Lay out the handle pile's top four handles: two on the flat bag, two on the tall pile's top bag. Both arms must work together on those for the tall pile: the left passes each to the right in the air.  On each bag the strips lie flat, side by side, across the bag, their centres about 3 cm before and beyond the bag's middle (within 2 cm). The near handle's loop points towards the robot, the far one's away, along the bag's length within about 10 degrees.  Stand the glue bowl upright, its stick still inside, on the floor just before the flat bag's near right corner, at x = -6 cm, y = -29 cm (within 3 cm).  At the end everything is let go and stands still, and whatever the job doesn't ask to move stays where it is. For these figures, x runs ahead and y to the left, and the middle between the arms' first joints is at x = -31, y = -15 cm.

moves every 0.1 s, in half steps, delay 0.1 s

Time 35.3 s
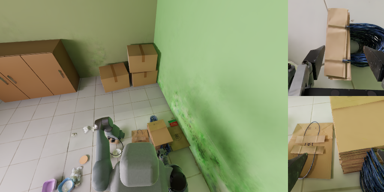C548 R543828349483558580598503519102e577754206 L407852383456588521510482598059e424700353

hold
L498524500502502502500
L494550497502504502500
L495564490500504502500
L495560493500504502500
L498548498
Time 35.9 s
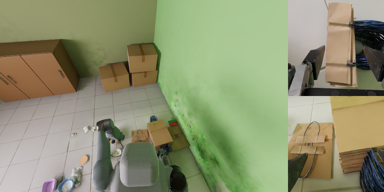C548 R543828349483558580598503519102e577754206 L406863382456587523512481597059e425708353

L498538500
L500526502
L500520498
L502512498500502498480
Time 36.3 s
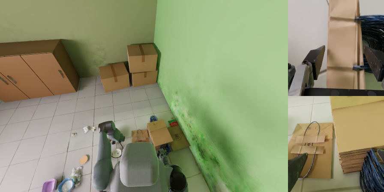C548 R543828349483558580598503519102e577754206 L405868382456587523513481597059e426714353

L502506498500502498480
L498500498500500500487
L498500496500500500493
L498500496500500500493
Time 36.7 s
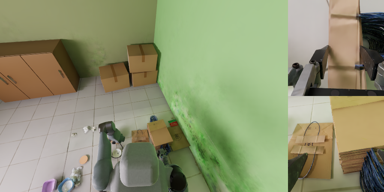C548 R543828349483558580598503519102e577754206 L406869383456587524514480597047e426715353

L498500498500498500494
L498482500500500500504
L500464500500500500490
L500444502
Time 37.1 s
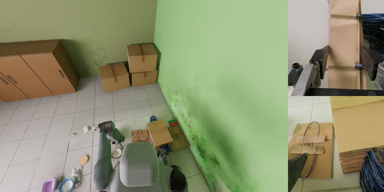C548 R543828349483558580598503519102e577754206 L406867382456587523513481597047e425712353

L500438500500500500504
L498460500
L498488496500500500490
L501500494
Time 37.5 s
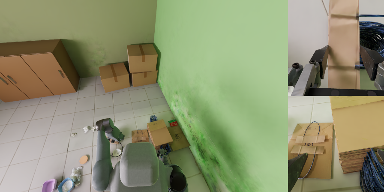C548 R543828349483558580598503519102e577754206 L406858383457587524513480597047e424704353

L498500498500500502504
hold
L502502500500500500490
hold
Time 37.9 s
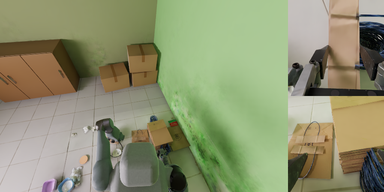C548 R543828349483558580598503519102e577754206 L405858382456587524513480597047e424704353

L500500500500500500504
R489500509496490496462 L520480502497490492500
R480502520493482493462 L538460505495482484490
R475494530495478491473 L550448521500480480490
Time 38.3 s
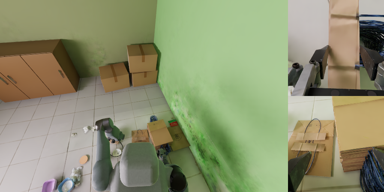C548 R542829349481560577597501523082e580756208 L408856381458589519508482598047e423701352

R473496530495478491491 L553452515498478480504
R471496528495478491500 L559460511498478478500
R471496528495478491500 L561462516498478480490
R473496528495478491500e550520565 L561468514498480480490
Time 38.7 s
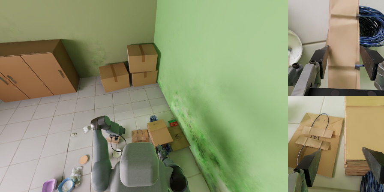C548 R536829355472566570592496540064e589762220 L420846383471595510487485598047e419691351

R473498528495478491500e554518571 L564470520498480480504
R474500526493478491500 L563476518498478480500e500484496
R474500526493478491500 L564478522500478480500e502488498
R475498528495478491500 L564482520498480482500
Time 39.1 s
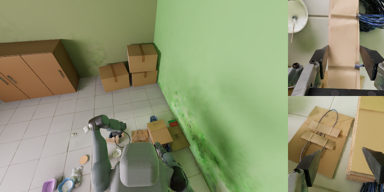C548 R531829360466572561584493554064e600764236 L434842386484599505470491595047e417688350

R476500526493478489500 L567486518498480480500
R476500526493478489500e624444662 L565490518498478480500
R484502527495476488500 L565494514496478480500
R478504524493476489500 L539496512499458488500
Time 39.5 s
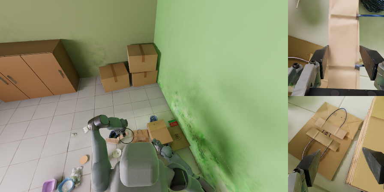C548 R526829364462576553575492565064e614759258 L446840388497600501456498590047e416689349

R480504526493478489500e549436647 L509498507502438498490
R483502531495478488500 L498502500500418500504e484510497
R481502528495476488500 L504500496498404498500e492508497
R479500528493478489500e503442619 L496500502500398502500
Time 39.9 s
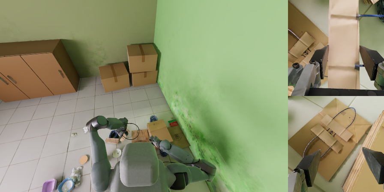C548 R521829369460581542563492577064e622748285 L449839389500600500417500556047e412692348

R483502529493478489500 L498500502500396502500
R485502531495478488500 L500500498500396500490
R481502528493478489500e479444601 L500500502500398500504
R479500528493478489500 L498500500500398500500
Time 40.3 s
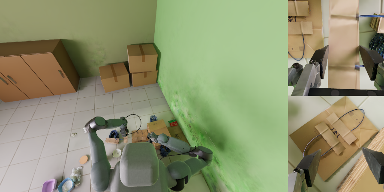C548 R516830374459587529547493588064e620736308 L449839390499600499404499472047e408696347

R483500533495480490500 L502500500500398500500e461536484
R481502530495478490500 L502500498500400500500e458542480
R483504529493478489500 L506500497500400498500
R483502531493480489500e455456572 L504500498500414498500
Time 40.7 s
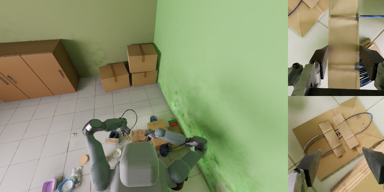C548 R511830378461590519534495594064e614729323 L448839390499600499443499418047e402702344

R485500533495480490500 L504500498500430498500
R483500533495480490500 L532498501497454486500
R483502533493480489500 L560496501494476473500
R481502530493480489500e434448564 L566496506495480467500
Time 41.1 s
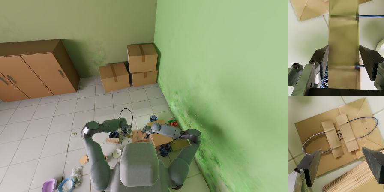C548 R507830383465593508518498598064e604722336 L453839389507600498485499401047e397708341

R483500535495480490500e428442564 L566496506495480467500
R489500533495480490500 L558498505495482471500
R493502530497486492500 L552498505496486476500
R494502524497490494500 L538498505498488482500e487534485
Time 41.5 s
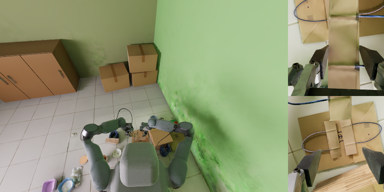C548 R502830388471596498503503600064e591714347 L466838390529596496497497400047e394714339

R497502514498494496500e464470521 L520500502499492490500e491524489
R497500514498494496500e464466521 L518500502499494492500
R501500512499492494500 L520498502497494490500
R497500512498494496500 L520498502497494490500
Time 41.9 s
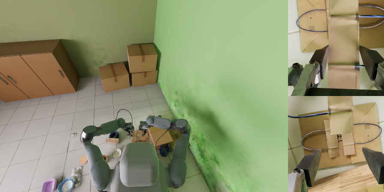C548 R500830390474596494497505600064e583709351 L473838390538592496503495400047e393718337

R497500510500496498500 L516498503499494492500
R497500510500496498500e473478512 L514498503501494492500
R497500508498494498500e467474513 L514498503499494492500
R499500512500494496500 L514500499499496492500
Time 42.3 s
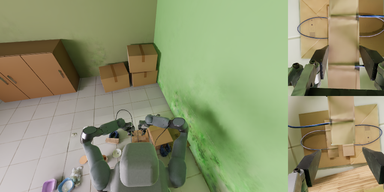C548 R499830391475597492494506600064e580707353 L475838391543590497507494400047e392720336

R501502510 L514498501499498494500
R500500504 L506498501
Re492492503
Re492492503
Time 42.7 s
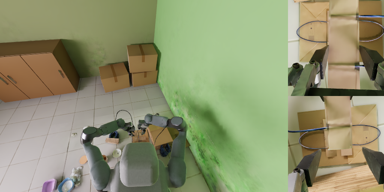C548 R499830392476597492493506600064e576706354 L477838391546589497508492401047e392721336

hold
hold
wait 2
R494514497
R488526495
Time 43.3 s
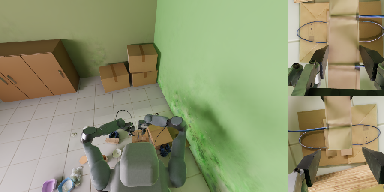C548 R499830393476597492492506600064e576705354 L477838391546589497508492401047e392721336

R489530491498500500500
R491524493
R496516500
R498514500
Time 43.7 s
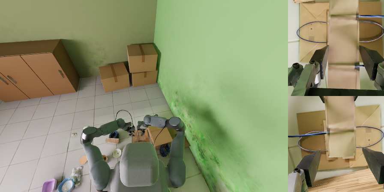C548 R496835391476597492492507599064e573708355 L477838391546589497508492401047e392721336

R500514500e486500505
R500516498e484500505
R502514502
R502514504
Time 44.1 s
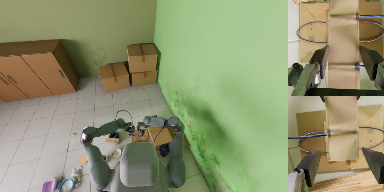C548 R496838391476597491492507599064e571709355 L477838391546589497508492401047e392721336

R500512500498500500475
R502506498498500500475
R502500500500500500483
R500500500500500500493
